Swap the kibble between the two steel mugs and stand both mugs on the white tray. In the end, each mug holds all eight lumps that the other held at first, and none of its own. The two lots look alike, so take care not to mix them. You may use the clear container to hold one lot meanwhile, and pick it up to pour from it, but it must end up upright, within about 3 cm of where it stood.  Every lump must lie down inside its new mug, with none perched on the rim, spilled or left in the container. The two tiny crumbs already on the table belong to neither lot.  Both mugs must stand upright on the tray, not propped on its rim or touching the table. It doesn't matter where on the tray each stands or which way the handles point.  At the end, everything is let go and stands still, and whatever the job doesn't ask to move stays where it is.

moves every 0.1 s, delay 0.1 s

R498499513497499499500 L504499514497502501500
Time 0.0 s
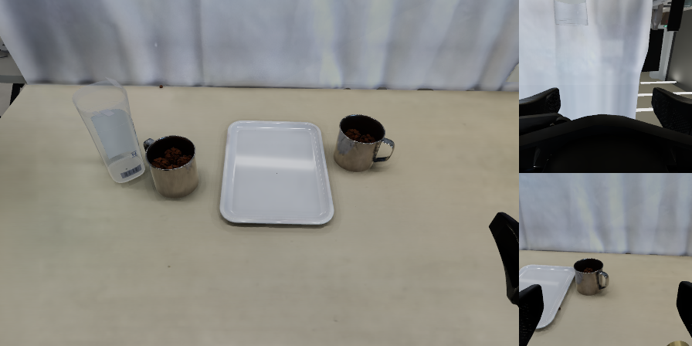C547 R572563296490514598599499511100 L425556296492502600400501492100

R496498525495498498500 L508497529494505502500
R495494525496498498500 L508494529496505502500
R494492529499497498500 L509490532499506503500
R492496534499497497500 L509493537499506504500
R492498535500497497500 L509495538500507504500
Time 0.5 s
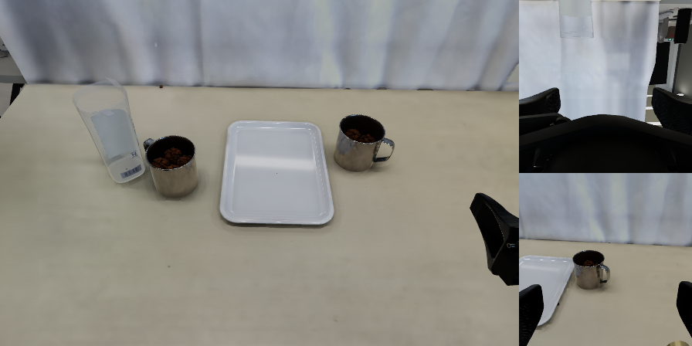C547 R571565306489525596599498512100 L428559308497513599400498498100

R491499538501495497500 L508497539500509504500
R491502541501494497500 L507500540500512503500
R491503538501493498500 L508501537499513502500
R492505539501491499500 L507503535498516502500
R494508540500489499500 L503505535497518502500
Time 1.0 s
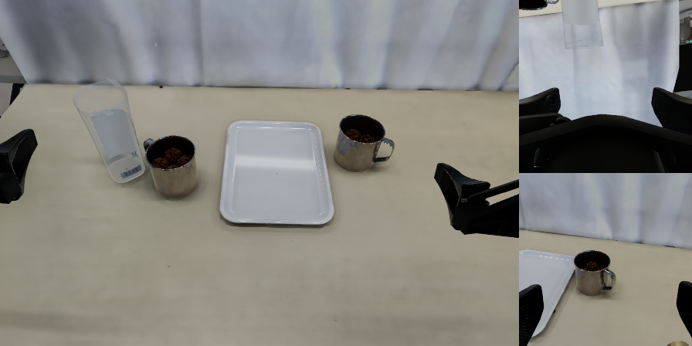C547 R568569321483528594598494519100 L430561323510518598401491512100

R495505531500491499500 L502504526498515501500
R496507529499489500500 L502505522497517500500
R499510531498488500500 L499508523495518500500
R499514534497485501500 L496510524494521500500
R498515533497483501500 L496513522493522500500
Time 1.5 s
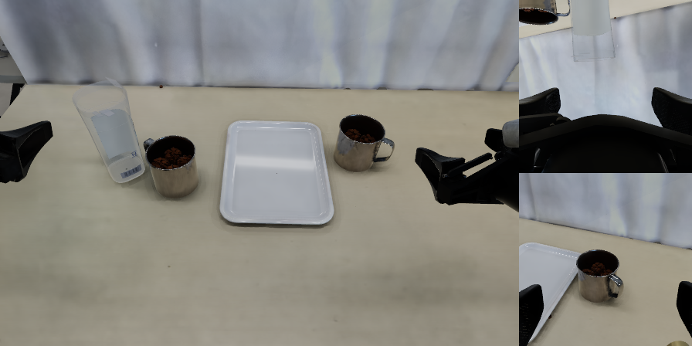C547 R567575334469533589594494534100 L428566334533527590407491536100

R499517532497483501500 L497515519493523500500
R499519531497484501500 L497517518493523500500
R498523531497484501500 L499520518493522500500
R496526531496485501500 L501523518492521499500
R497519522497489501500 L502517513494515499500
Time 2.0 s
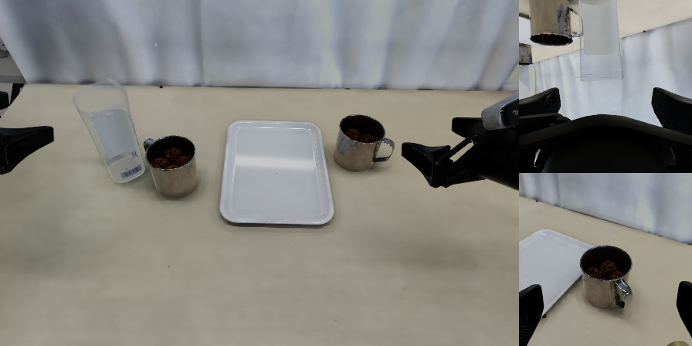C547 R567584347450538578584498555100 L426575343558537573423495564100

R495520520498492501500 L506519512496511498500
R493521519499494502500 L509519512497510498500
R492521520500495501500 L511519512498509498500
R491517517500495501500 L510516510499508499500
R491513514501496500500 L510512509500505499500
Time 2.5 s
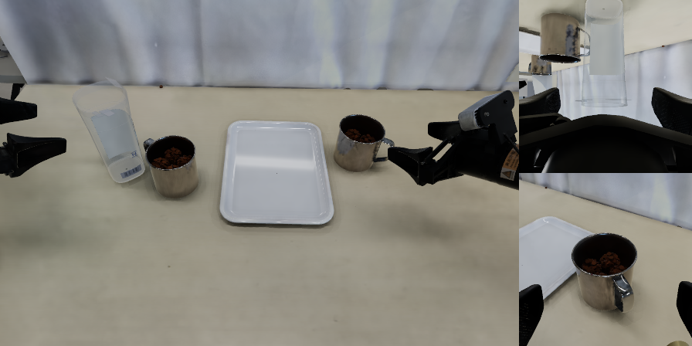C547 R565594355444540572579502561100 L428583347567540562432501573100

R492511511 L509510508501503500500
R492509509 L509508507
R493507508 L507506508
R494505508 L504506508
R495504508 L504506508
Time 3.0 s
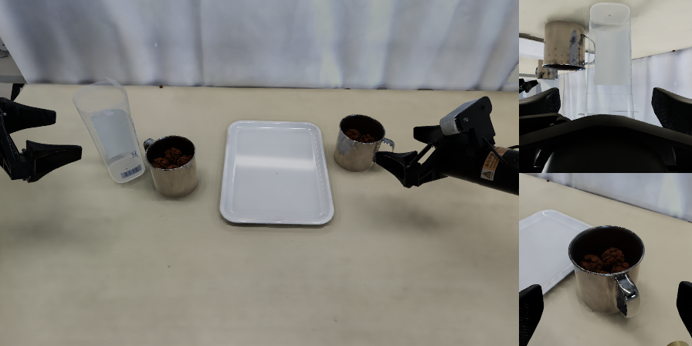C547 R563598357443541571578502562100 L432587349570540560435501576100

R495504508 L503506508
R495504508 L504506508
R496502506 L502504507
R497500505 L501502506
R498499504 L500500505
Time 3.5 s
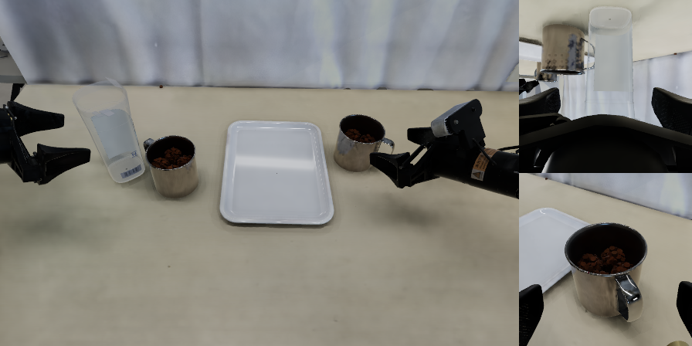C547 R562600359443541571578502562100 L433590350570540560435501576100

R498499503 L499499504
R498499503 L499499504
R498498503 L499499504
R499498502 L500500503
L500500502
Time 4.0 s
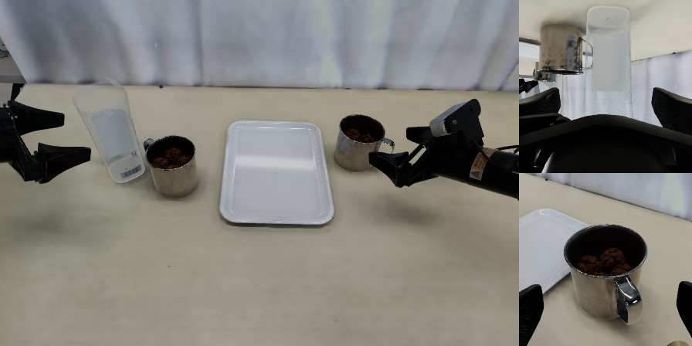C547 R561600360442540571578501563100 L433590351569540560434500575100

hold
hold
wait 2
R491509509 L509507508
R485516516501501501500 L516513515
R485515514 L516512514
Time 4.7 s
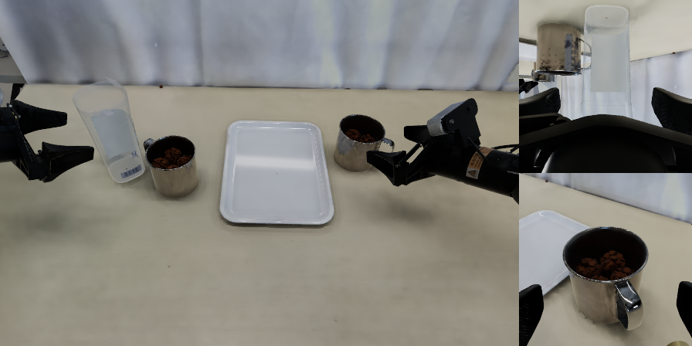C547 R559602362442539571578501563100 L435592353569540560434500575100

R488513513 L514512513
R490511514 L512511512
R491510514 L512511512
R492509511 L510509510
R495507506 L506505506
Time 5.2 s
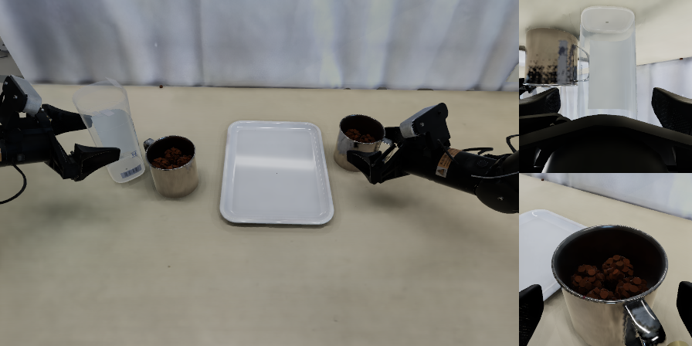C547 R554607368442538572578501562100 L441597358569540560434501575100

R497507505 L504504505500500499500
R497507505 L504504505
R497507506 L505504505
R497507506 L506504505
R497507506 L506504505
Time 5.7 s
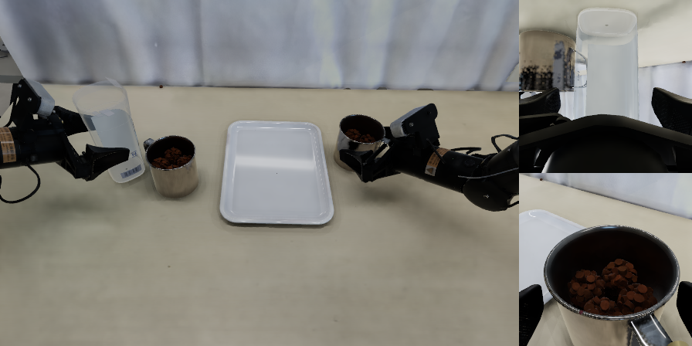C547 R552609370442537572578501562100 L443599360569539560434501575100

R497507505 L505504504
R499506503499500499460 L503502503500500500460
R500504501499500499460 L501500501500500500460
R501503500499500498460 L500499501500500500460
R501503500499500498460 L500499500500500500460
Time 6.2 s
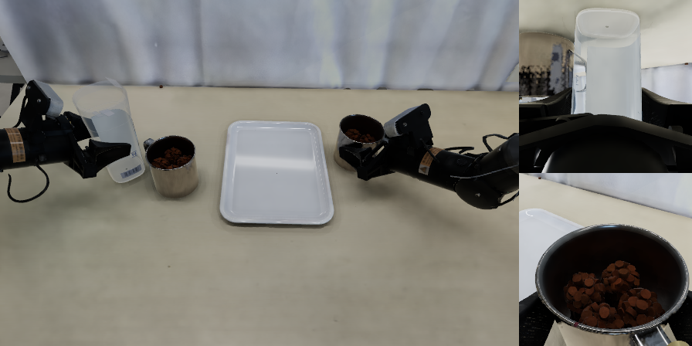C547 R551610371442537572578501563079 L444600361569539560434501575067

R501503500499500499460 L500499500500500500460
R501503500499500499460 L500499500500500500460
R501503499
R501502499
R501502499
R501502499
R501502499
R501502499
R501502499
R501502499
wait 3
R500484499 L500482500
R500466499 L500464500
R496448499502498499490 L498447494501497500490
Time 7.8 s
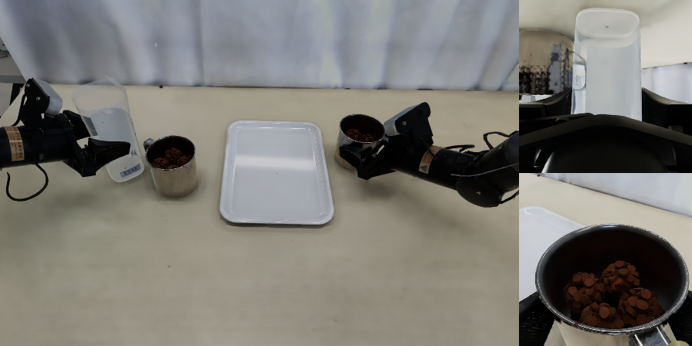C547 R552609371444542571578500562079 L444596361569540560434501575067

R489431500507495501490 L497439489502494499490
R480424502514490501490 L504444481503488496490
R473425502517486500490 L510453476503484494490
R467435501519482498490 L521468475501482492490
R464442500520480498490 L527477476501482491490
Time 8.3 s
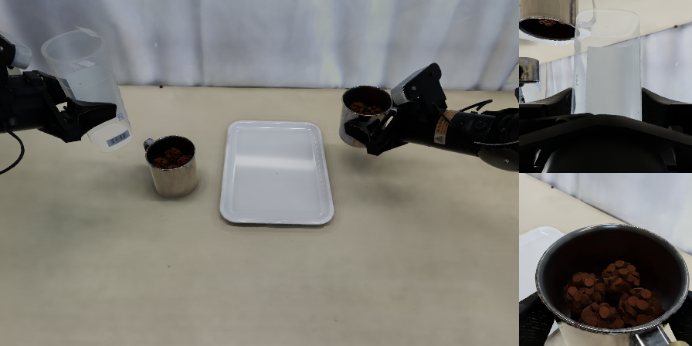C547 R548590371439540568570488570079 L447574355559535572423500563067

R463451499521480498490 L531487477500483491490
R462455498521479498490 L532493478499484492490
R470462498517484500490 L520496486499489494490
R470466497516484501490 L521498486496490495490
R468469496517483500490 L525499483494490495490
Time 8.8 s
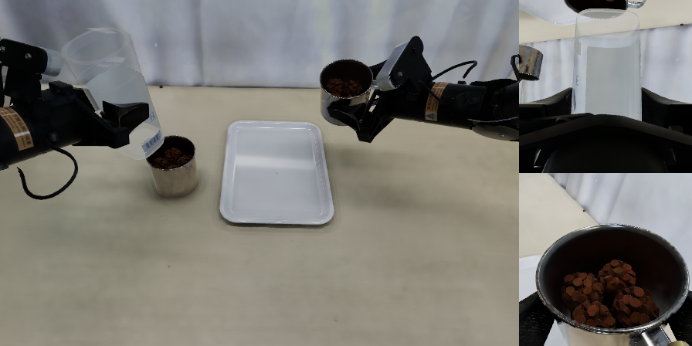C547 R538582371428534561552469579079 L459571347548532582412509547067

R474472496514486501490 L521500486495493496490
R471473495515484501490 L522501485492494497490
R468473494517482500490 L526502483489494496490
R473475495514485501490 L521501486491496497490
R470475492514484501490 L522500487489497497490
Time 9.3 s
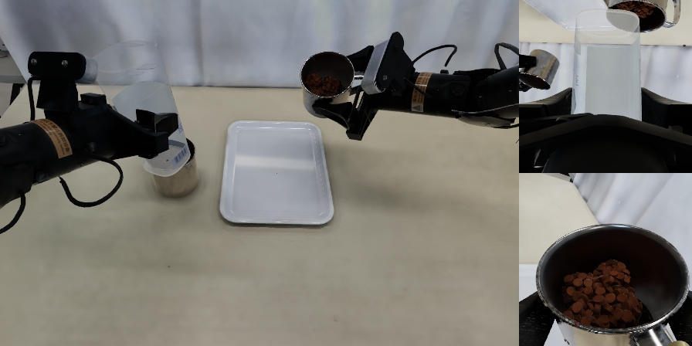C547 R529579371420531551534452581079 L471572340542541581409519538067

R467475491516482500490 L527498487486498497490
R463475490518480499490 L534498483481499497490
R461475488519478499490 L536500482479500498490
R461476486518478499490 L535502482477500498490
R462477485518479499490 L535503482476500498490
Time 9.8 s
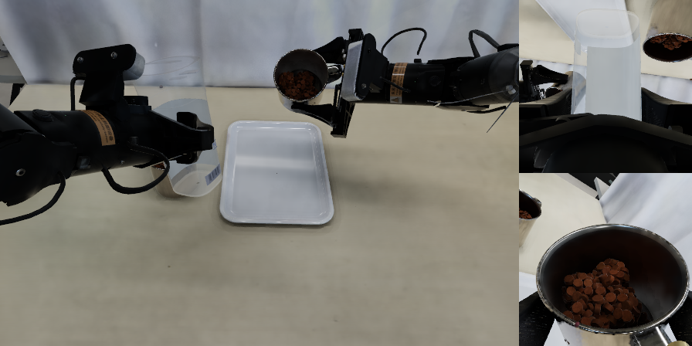C547 R517577370412529538511436576079 L484572333542559569409529530067

R463477483517479499490 L535507482475500498490
R464477482517479499490 L536511482475502498490
R474478485511484501490 L524509488483502499490
R476479485510486502490 L522509490486502498490
R478480485509486502490 L521509492487502498490
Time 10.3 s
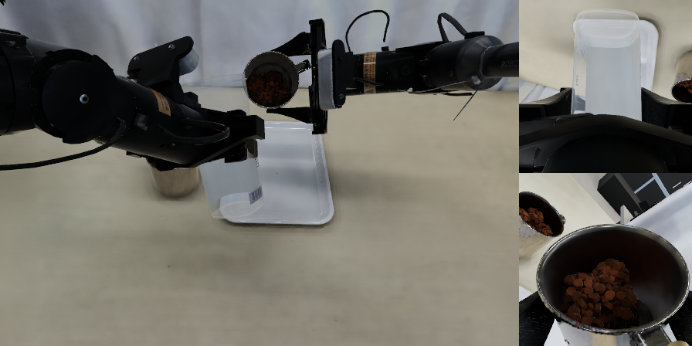C547 R506575366408530524491423563079 L496575327544576548411540520067

R478480485510487502490 L522509493487502497490
R482480486507489503490 L515507495491502498490
R484480487506490503490 L512506496492502498490
R486480488505490504490 L512506498493502498490
R487480488505491504490 L511506499493502498490
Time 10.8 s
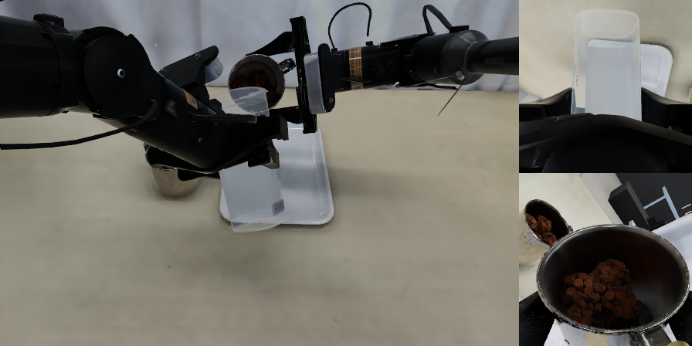C547 R501575364407532517482418555079 L503577324548580535413546515067

R487481487504491504490 L510505499494501498490
R487481487504492504490 L508505499495501498490
R488480488504492504490 L508505500495501498490
R488481488504492504490 L508505500495501498490
R490481489504492504490 L506504501496501499490
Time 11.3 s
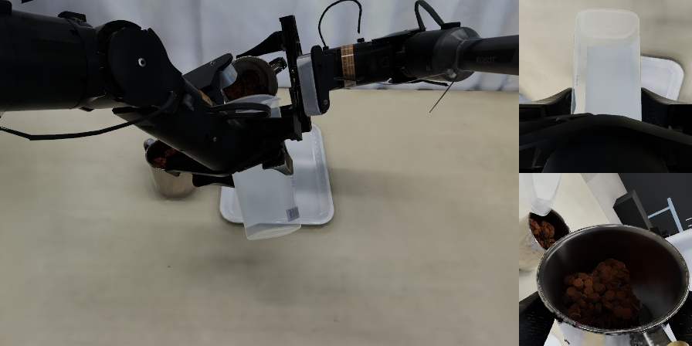C547 R498574362406533513478416550079 L507579323551581527414550512067

R492481490502494504490 L503502502
R493482491501495504490 L501501502
R494482491501495505490 L500501503
R495482492501496505490 L499502503
R495482492501496505490 L499502503
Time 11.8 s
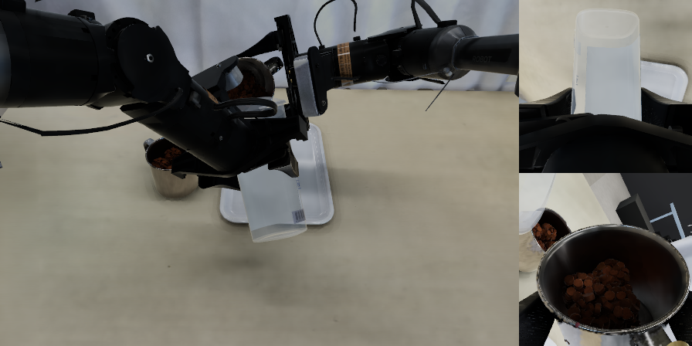C547 R497574361406533511476416548079 L508579323552582525415551511067

R495484494501497504490 L499501503
R496486496501498504490 L500500502
R498489498
R500493500
R500497500
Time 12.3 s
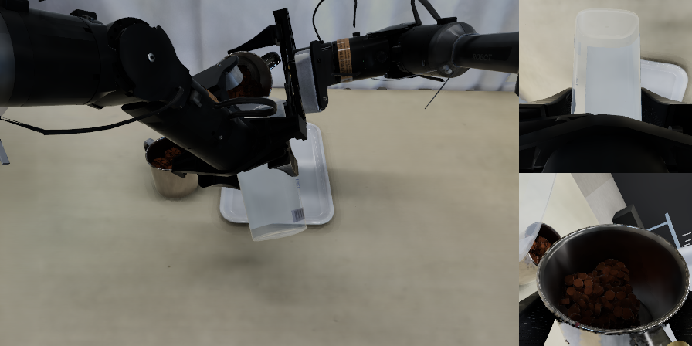C547 R496570360405529508478414547079 L508580323552582526415551511067

hold
hold
hold
hold
hold
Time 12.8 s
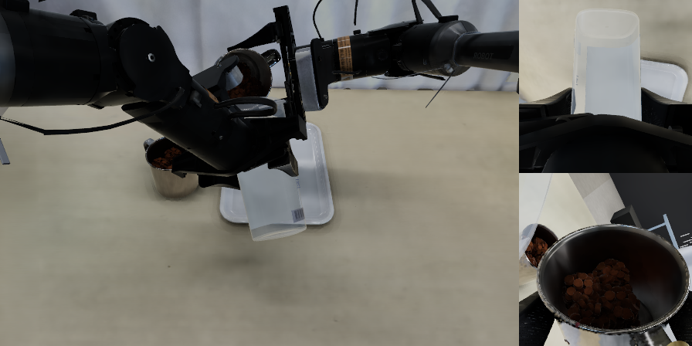C547 R496570360405529508478414546079 L508580323552582526415551511067

hold
hold
R500495496507499500490 L499500500501500499490
R498489492515497501490 L498499499
R498485490522496501490 L497499499503500499490
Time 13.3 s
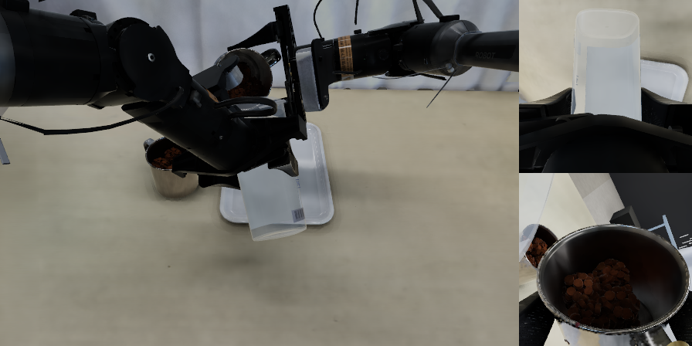C547 R496568359404528508478411541079 L508580323552581525415551512067

R497485489524496502490 L496498499503500499490
R497487489524496502490 L497496500504499498490
R497489489524496502490 L497495500504499498490
R498490489524497502490 L498495501505499498490
R498489489524497502490 L498495501506500498490
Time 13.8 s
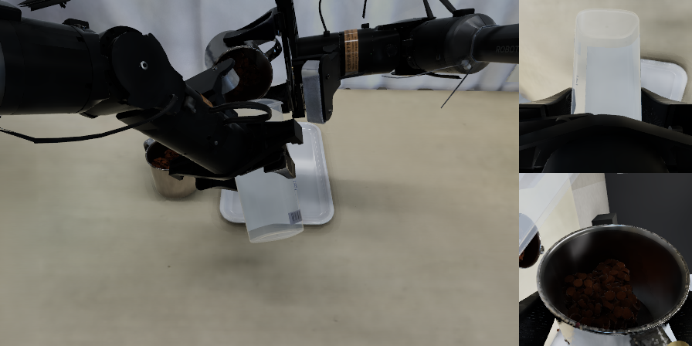C547 R495561354403521511480402506079 L507580323553580528415551514067

R498488488524497501490 L498495501508500498490
R498487487524497501490 L497494500509499499490
R497487487522498501490 L497494500510499499490
R497488488521498501490 L498494499510500499490
R498489488520499501490 L498494500512500499490
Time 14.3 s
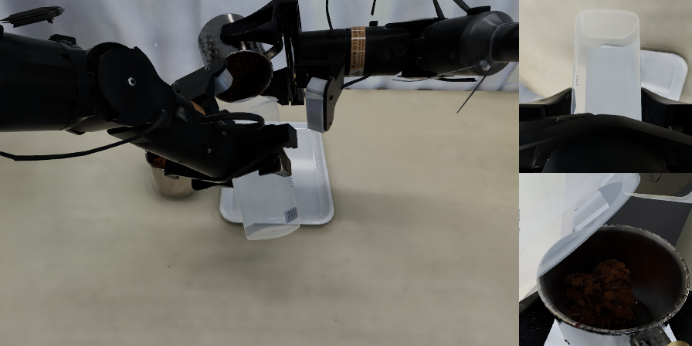C547 R494555350402515513482405473079 L505579324553576537416550518067

R498489487519499501490 L498494500513500500490
R498489486519500502490 L498493501514500500490
R498489486518500502490 L497493501515500500490
R498488485519501502490 L496493502517501500490
R498487484520501502490 L496493502519501499490
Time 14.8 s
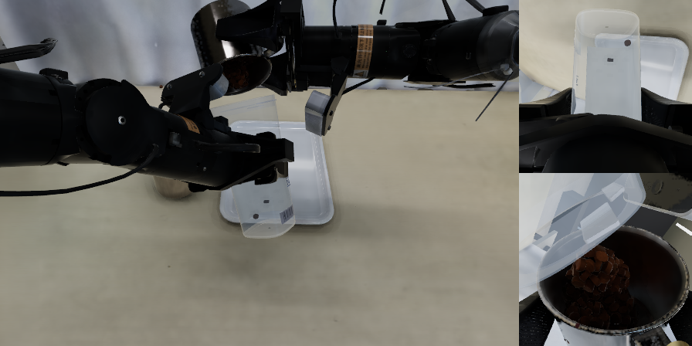C547 R494549344402508516485416448079 L504579324553569549415546527067

R498488483520502502490 L496492503521502500490
R498490484519502501490 L497492503519501499490
R498494486516502501490 L498490503517502498490
R498500491509501500490 L499490502512501497490
R498504493506501499490 L501487503512501497490
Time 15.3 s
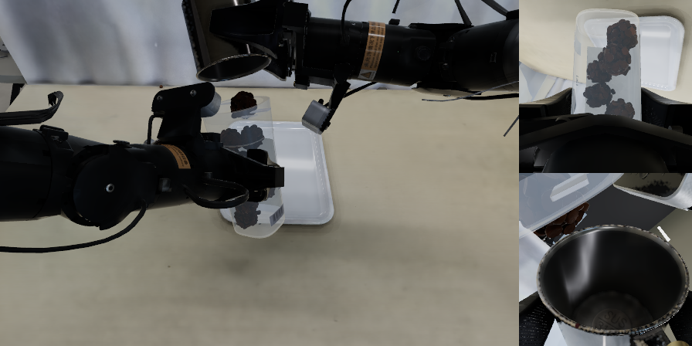C547 R493542339402499519486432428079 L502580324552560561415536538067

R498505493505501499490 L501486503512501497490
R498505492506501499490 L501485504513501497490
R498505492507501499490 L501487503512501497490
R498506491507501498490 L501488502512502497490
R498506492506501498490 L501488502511502498490
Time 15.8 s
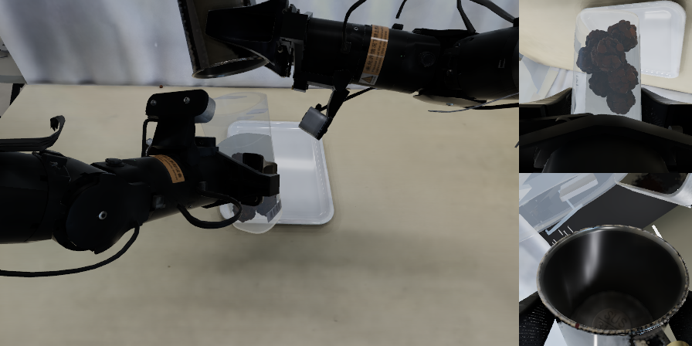C547 R493540336402496521486440421079 L501578325553552567415533542067

R499507495503500498490 L502490501508502498490
R499509498 L502491501506501498490
R499510499 L503492500504501498490
R499510499 L503493500504501498490
R499510499 L503493500504501498490
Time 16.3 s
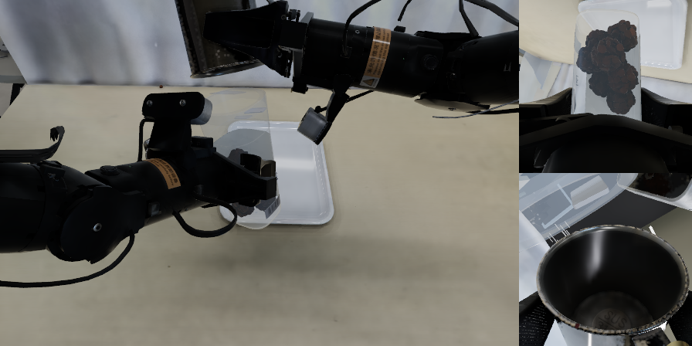C547 R493539334402495521485444419079 L501577326554549568416531544067

R499509499 L503493500503501498490
R499508500 L502494500
R499507500 L502496500
R499506500 L501496500
R499505500 L500497500
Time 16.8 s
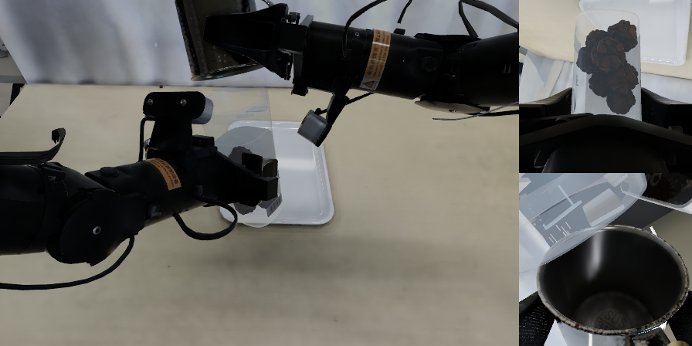C547 R493540334402496521485443419079 L502576326555547569417530546067

R499504500 L500498500
R500503500 L500498500
R500502501
hold
hold
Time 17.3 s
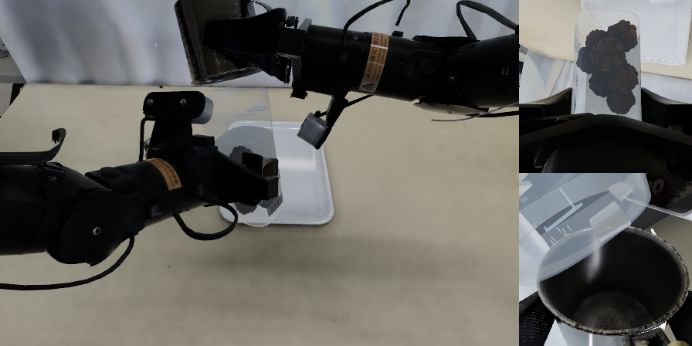C547 R493541334402497520485443419079 L502576326555547569417531546067

hold
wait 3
R501495506493503505490 L494503502501499500490
R502491512487505509490 L488506504502499500490
R504489517482507513490 L483507506503498500490
R504489519480507514490 L481507507503498500490
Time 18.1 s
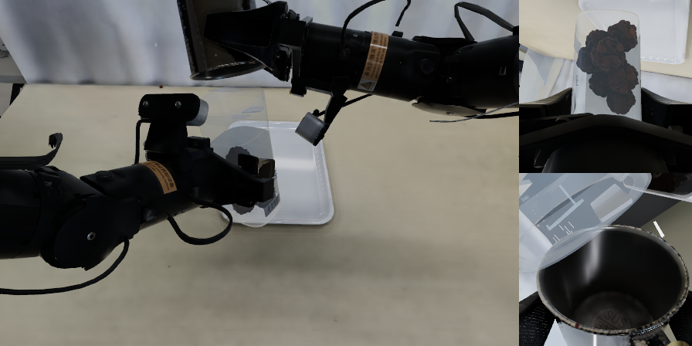C547 R493540337403493525486434426079 L499577326555545570417530546067

R505491519479507514490 L481505508503498500490
R505493519479507514490 L481503509503498500490
R505495519479507514490 L480501509503497500490
R506498518479507514490 L480499509503497501490
R506501517478507514490 L479496509503497501490
